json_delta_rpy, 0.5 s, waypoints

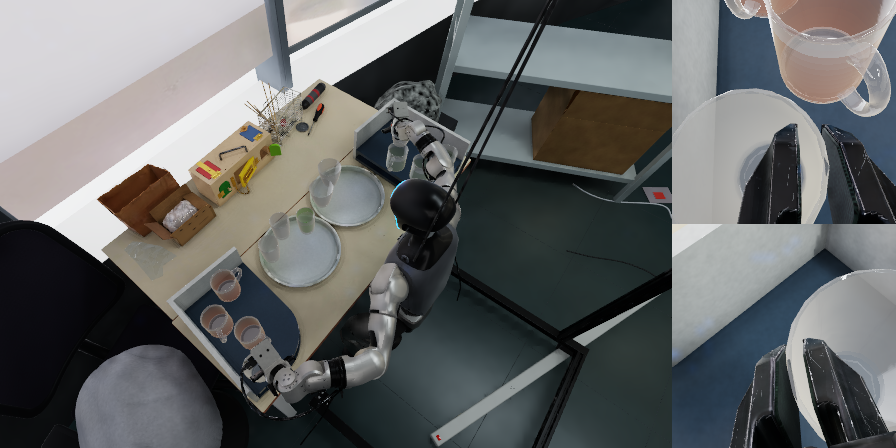R 378 -425 142, 60 -49 -64, -50 -85 19, 8. L 145 456 145, 77 -5 -64, -13 -99 -8, 11. Camera -148 498 1164, 34 -39 -85, -76 -65 0

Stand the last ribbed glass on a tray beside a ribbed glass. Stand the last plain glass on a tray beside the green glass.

{"right": {"position": {"x": 0.2, "y": 1.0, "z": 24.3}, "rotation": {"roll": -0.4, "pitch": 0.3, "yaw": -0.1}, "grip": 0.00}, "left": {"position": {"x": -0.7, "y": -0.1, "z": 23.7}, "rotation": {"roll": -0.6, "pitch": 0.0, "yaw": -0.1}, "grip": 0.00}}
